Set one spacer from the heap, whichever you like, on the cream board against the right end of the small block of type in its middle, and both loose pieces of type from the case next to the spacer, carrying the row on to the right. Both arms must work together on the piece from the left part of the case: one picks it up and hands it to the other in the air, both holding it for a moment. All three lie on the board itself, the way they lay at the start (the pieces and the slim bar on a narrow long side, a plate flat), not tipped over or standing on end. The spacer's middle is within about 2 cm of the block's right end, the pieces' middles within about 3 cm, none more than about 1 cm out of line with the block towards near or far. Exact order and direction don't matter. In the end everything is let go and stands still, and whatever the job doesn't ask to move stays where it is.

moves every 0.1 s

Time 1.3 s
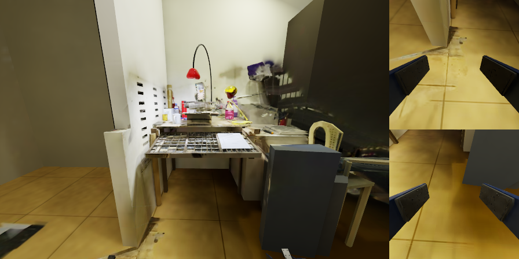C513 R599692374501565576600498501086e601644243 L408697372503568573600497499086e401644244 E500513

L502500502e502500503
R502502498 L505497510499499499500e505500511
R502502498 L513494519498497496500e512500523
R502501499 L523489528497496494500e519498534
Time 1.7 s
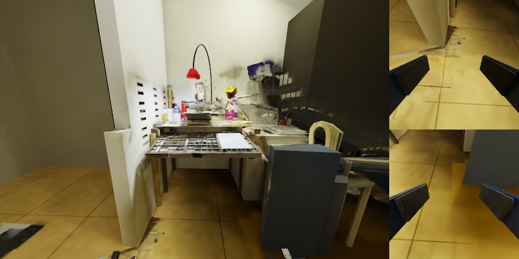C513 R599692374501565576600498501086e601644243 L413697377504570571600493502086e405644251 E500513

R501502499 L534483535496497493500e525495544
R501502499 L545474541495497492500e531489553
L557464544494498492500e535482559
L567452543494500492500e538473562
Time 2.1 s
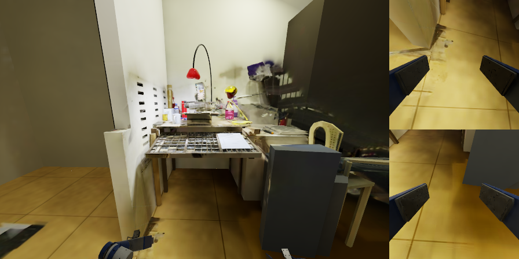C513 R599692374501565576600498501086e601644243 L436686392511576564598481506086e419638272 E500513

L575439540494502492500e541463562
L581426534494504493500e543453560
L584415525495506495500e544444555
L582407513495507498500e543437547
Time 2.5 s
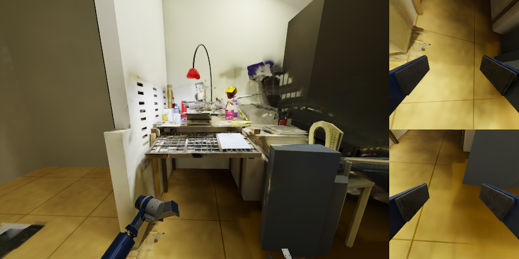C513 R599692374501565576600498501086e601644243 L471656403522581554596473502086e437618295 E500513

L578402500496508502500e542431538
L570400487497508505500e540429527
L560404476498508507500e537429516
L550411468500507508500e533433506
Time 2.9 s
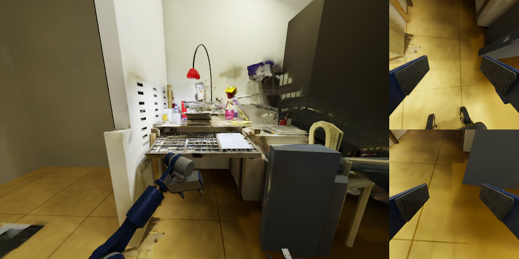C513 R599692374501565576600498501086e601644243 L500617395522585547598480491086e453589305 E500513

L540420464501505510500e529439498
L529431462502504511500e525445493
L520442464502503510500e521455489
L513456470502502509500e516464489
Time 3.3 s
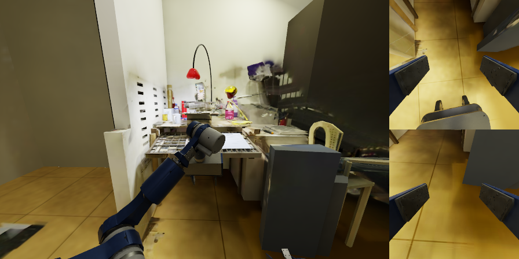C513 R599692374501565576600498501086e601644243 L512591379512587548599495484086e463568303 E500513

L508468478502501507500e511475491
L503481487502500504500e506486494
L499492496e502497498
L497498501
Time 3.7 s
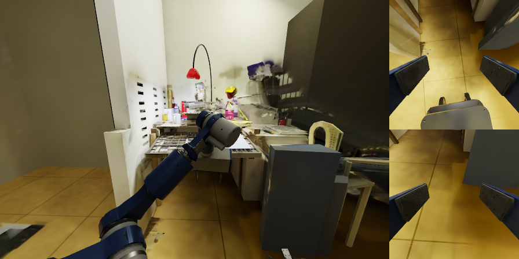C513 R599692374501565576600498501086e601644243 L514584374508587549599500483086e466562300 E500513

L497499503
L497499502
L498499502
L498500502
L498499502
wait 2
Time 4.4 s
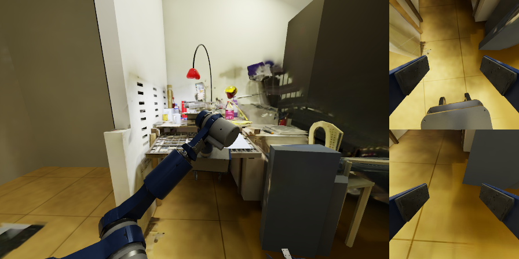C513 R599692374501565576600498501086e601644244 L513584374508587549599500483086e466562300 E500513

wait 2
R494502499499500501500e498500501
R475508497496499504500e493500504
R449515493492497508500e486501509
R426518488489496511500e479500513
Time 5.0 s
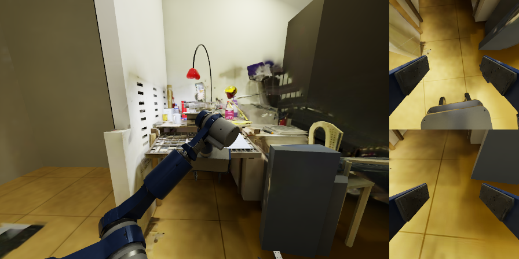C513 R584696372494571570600506503086e597644246 L513584374508587549599500484086e466562300 E500513

R408516482486496512500e473499517
R394510476484495511500e469497521
R387500470484494509500e465495524
R389490464484493506500e463492525
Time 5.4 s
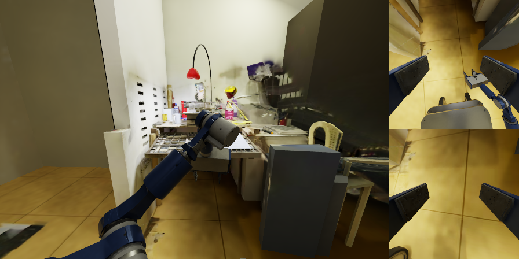C513 R540700360477583551597522507086e584642255 L513584374508587549599500484086e466562300 E500513

R396480460485493503500e461488527
R408470459488495499500e461485526
R423462461493497494500e462482525
R439457465497498491500e464480524
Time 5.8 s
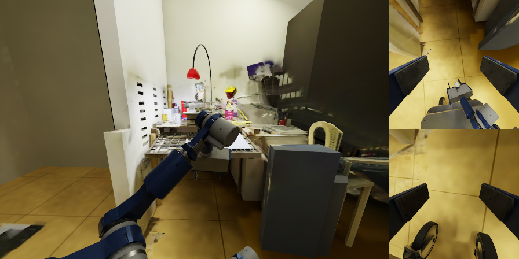C513 R507689345477590536597521508086e570637264 L513584374508587549599500484086e466562300 E500513

R455454471501500490500e467479521
R468452478506503490500e470479518
R477453484509504491500e474479516
R485457488509505492500e478481513
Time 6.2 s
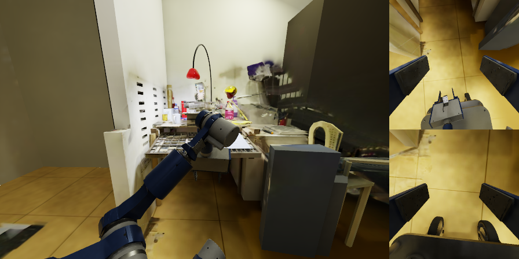C513 R491668334493590543600506504086e556628273 L513584374508587549599500484086e466562300 E500513

R492463493509505494500e482484510
R495471496508504496500e488488507
R497483498505503498500e493493504
R499493499e498498501
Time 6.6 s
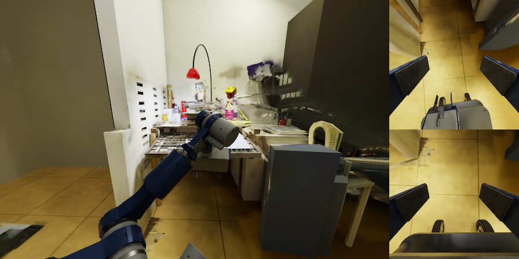C513 R490658332500586552600500499086e551623276 L513584374508587549599500484086e466562300 E500513

hold
hold
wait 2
R500494500 L500494500
R500488500 L500488500
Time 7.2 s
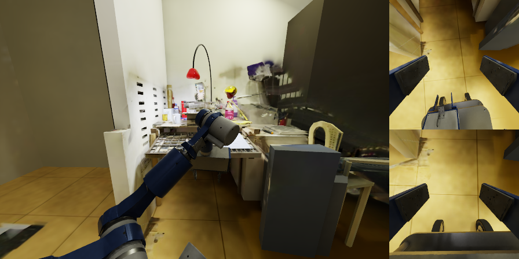C513 R490657332501586552600500499086e551622276 L513583374508587549599501484086e466560300 E500513

R500485500 L500485500
R500485500 L500485500
R500485500 L500485500
R499485500 L500485500
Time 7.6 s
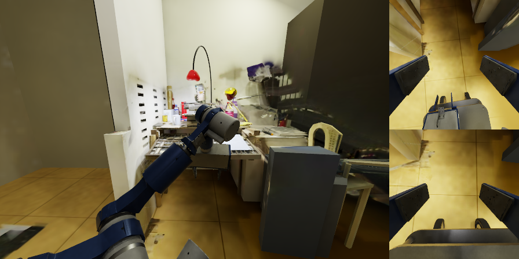C513 R490653329501586552600500497086e549620273 L514579371508587549598501482086e465556298 E500513

R500484500 L500484500
R500487500 L500488500
R500488500 L500488500e497488503
R500487500 L500487500
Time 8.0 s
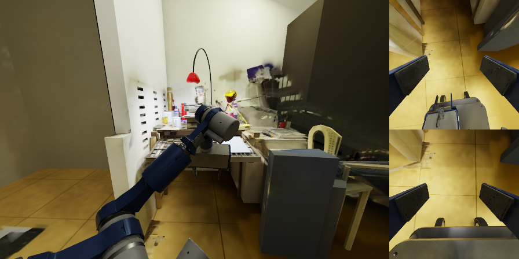C513 R489650329501586552600500498086e549617273 L513576371508587549599500483086e465554298 E500513

R500485500 L500484500
R500485500 L500485500
R500484500 L500485500
R500484500 L500485500
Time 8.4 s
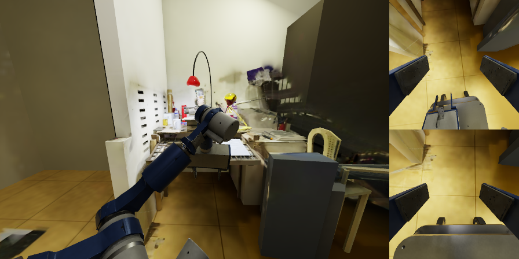C513 R488653328500586552600500499086e549620273 L512579371507587549599500484086e464557297 E500513

R500485500 L500484500
R500488500 L500488500
R500488500 L500488500
R500487500 L500486500
